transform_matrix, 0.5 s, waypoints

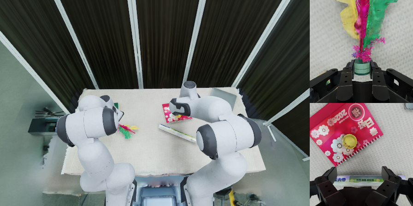R 470 -164 153, 0 -1 -100, -38 -93 1, 85. L 427 338 62, 0 0 -100, -91 42 0, 26. Camera -144 16 1227, 55 2 -84, 2 -100 -1
right matrix: 0.925 -0.380 0.000 0.470 -0.380 -0.925 -0.006 -0.164 0.002 0.006 -1.000 0.153; gripper: 0.085
left matrix: -0.416 -0.909 0.001 0.427 -0.909 0.416 0.001 0.338 -0.002 -0.001 -1.000 0.062; gripper: 0.026

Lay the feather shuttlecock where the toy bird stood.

right matrix: 0.925 -0.380 0.000 0.470 -0.380 -0.925 -0.006 -0.163 0.002 0.006 -1.000 0.153
left matrix: -0.416 -0.909 0.000 0.400 -0.909 0.416 0.005 0.238 -0.004 0.002 -1.000 0.123; gripper: 0.000
